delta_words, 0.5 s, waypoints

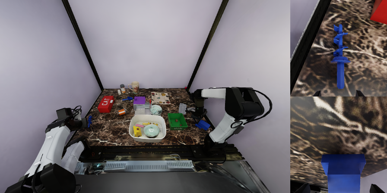R 446 587 386, 23 93 -30, 79 0 61, 74. L -468 563 337, -21 81 55, 94 1 34, 42. Camera 643, 0 65 76, 100 0 0

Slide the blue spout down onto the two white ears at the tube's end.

R right 13 down 18 near 9 tipnear 2 ccw 1 tipright 1 L close 1
